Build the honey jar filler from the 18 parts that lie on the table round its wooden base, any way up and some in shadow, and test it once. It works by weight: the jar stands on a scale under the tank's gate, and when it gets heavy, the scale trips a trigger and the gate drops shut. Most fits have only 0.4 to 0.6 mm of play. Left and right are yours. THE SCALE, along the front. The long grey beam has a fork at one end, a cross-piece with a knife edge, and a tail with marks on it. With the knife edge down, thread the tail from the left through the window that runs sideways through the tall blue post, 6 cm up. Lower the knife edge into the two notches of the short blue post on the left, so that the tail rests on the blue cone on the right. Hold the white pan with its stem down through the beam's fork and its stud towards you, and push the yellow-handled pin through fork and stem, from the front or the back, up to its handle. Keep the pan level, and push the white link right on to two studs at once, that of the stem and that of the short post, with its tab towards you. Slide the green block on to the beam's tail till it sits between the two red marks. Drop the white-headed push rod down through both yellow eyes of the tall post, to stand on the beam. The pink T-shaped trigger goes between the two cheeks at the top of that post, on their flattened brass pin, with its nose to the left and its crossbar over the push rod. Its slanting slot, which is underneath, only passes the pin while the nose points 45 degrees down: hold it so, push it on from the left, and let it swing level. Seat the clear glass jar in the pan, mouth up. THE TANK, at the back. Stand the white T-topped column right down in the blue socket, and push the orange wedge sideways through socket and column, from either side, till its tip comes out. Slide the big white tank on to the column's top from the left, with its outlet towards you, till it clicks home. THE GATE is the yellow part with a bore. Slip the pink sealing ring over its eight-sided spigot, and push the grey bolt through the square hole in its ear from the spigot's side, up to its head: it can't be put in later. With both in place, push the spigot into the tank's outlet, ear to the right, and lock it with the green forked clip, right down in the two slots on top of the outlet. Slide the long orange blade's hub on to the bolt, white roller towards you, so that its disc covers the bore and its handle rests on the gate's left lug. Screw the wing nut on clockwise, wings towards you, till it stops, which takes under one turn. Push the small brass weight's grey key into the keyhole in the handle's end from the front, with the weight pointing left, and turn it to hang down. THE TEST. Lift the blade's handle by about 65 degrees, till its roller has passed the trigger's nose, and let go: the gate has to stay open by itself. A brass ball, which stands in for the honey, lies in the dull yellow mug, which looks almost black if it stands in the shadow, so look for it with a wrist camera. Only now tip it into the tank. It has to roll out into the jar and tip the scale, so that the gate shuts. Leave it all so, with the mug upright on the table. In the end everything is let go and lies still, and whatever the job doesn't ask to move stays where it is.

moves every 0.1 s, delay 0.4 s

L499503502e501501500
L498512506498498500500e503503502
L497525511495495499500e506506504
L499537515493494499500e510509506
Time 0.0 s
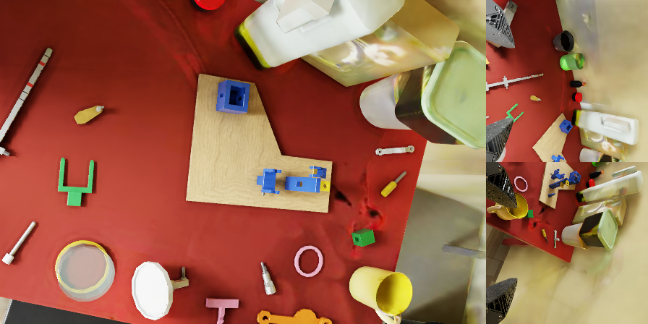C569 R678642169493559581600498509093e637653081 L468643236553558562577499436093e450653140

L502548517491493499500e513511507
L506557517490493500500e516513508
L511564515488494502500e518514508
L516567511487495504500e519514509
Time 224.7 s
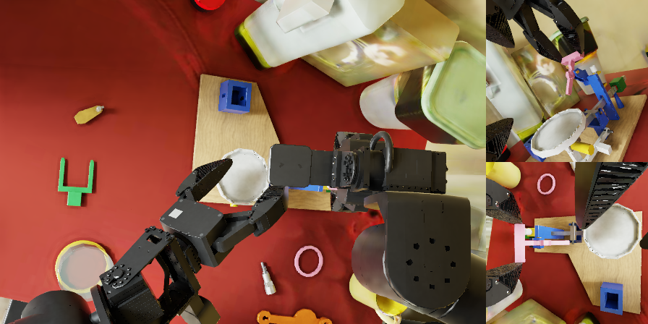C569 R606675247529596500508498600054e634591189 L575671251574527561451584522092e447646179

R501500500
R502501499
R503501499
R503501499
R504501499
R505501499
R500500500
hold
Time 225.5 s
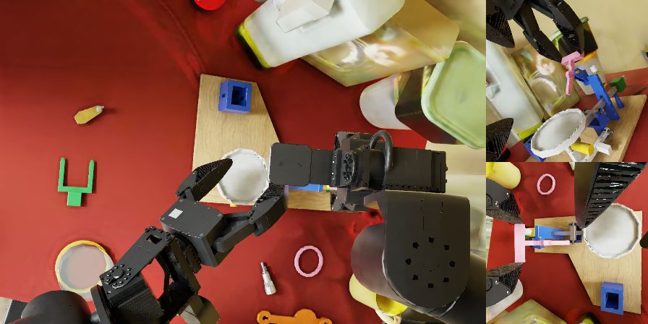C569 R606675247530596500508498600054e633591189 L575671251574527561451584522092e447646179

hold
hold
hold
hold
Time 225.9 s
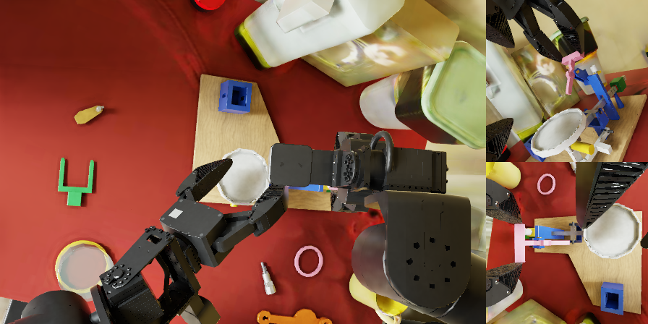C569 R606675247530595500508498600054e633591189 L575671251574527561451584522092e447646179

R498500500
R497500500
R497500500
hold
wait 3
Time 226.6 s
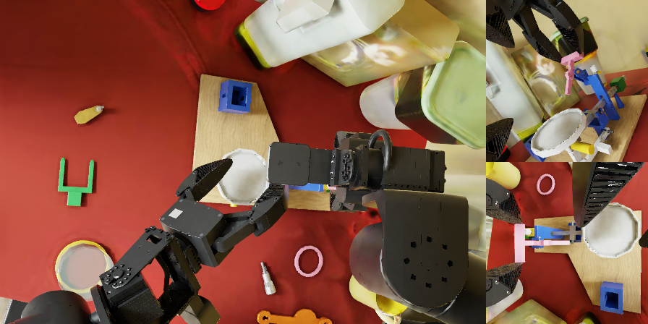C569 R605675247530595500509498600054e633591189 L575671251574527561451584522092e447646179

R499501500
R499502500500499499490
R499503500
R500503500
R502502500
R502501500
R503500500
R503500500
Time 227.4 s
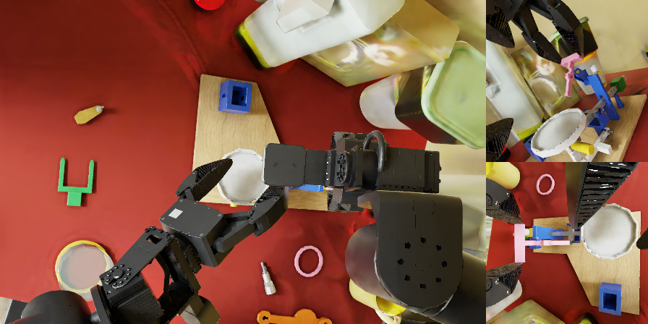C569 R605676247530595500508498600054e632591189 L575671251574527561451584522092e447646179

R503501500
R503501500
R503500500
R503500500
R503500500
R504500500
R500500500
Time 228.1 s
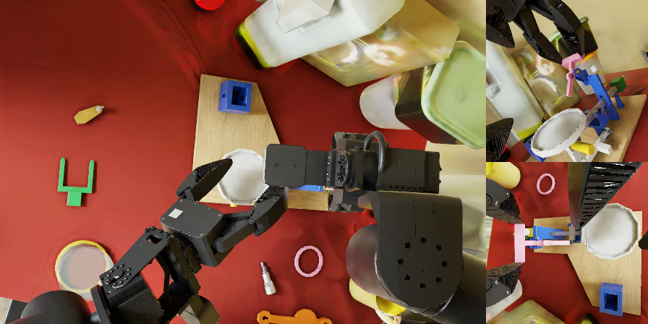C569 R605676247531595500507498600054e633591189 L575671251574527561451584522092e447646179

hold
hold
hold
hold
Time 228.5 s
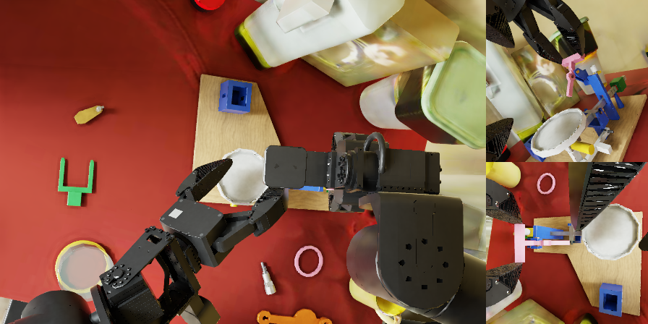C569 R605676247530595500507498600054e633591189 L575671251574527561451584522092e447646179

R501500500
R502500500
R503500500
R503500500
R504500500
R500500500
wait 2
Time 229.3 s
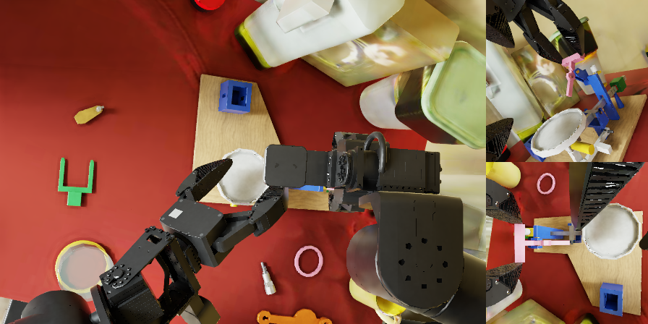C569 R606676247531595500507498600054e633591189 L575671251574527561451584522092e447646179

hold
hold
R496499500
R492498501
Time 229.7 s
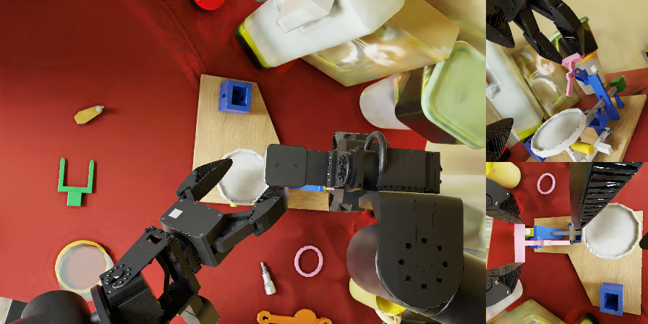C569 R606676247531595500508498600054e632591189 L575671251574527561451584522092e447646179

R487493501
R484487502
R484473503
R485462504
R490471505
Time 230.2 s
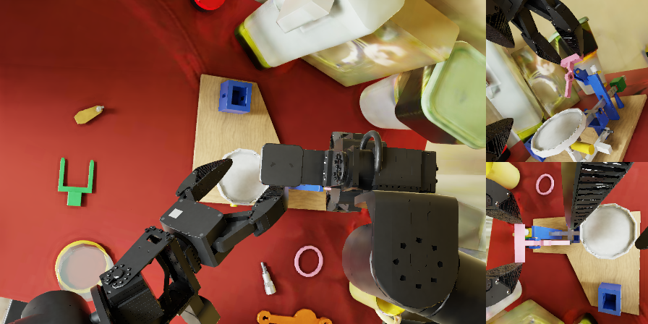C569 R603676246531595499508498600054e631590190 L575671251574527561451584522092e447646179

R494487504
R496497501
R496497501
R496497501
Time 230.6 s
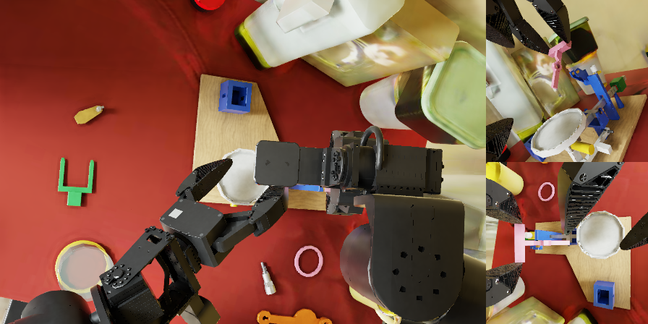C569 R599666247532595499508498600054e627586190 L575671251574527561451584522092e447646179

R497497501
R498498501
hold
hold
hold
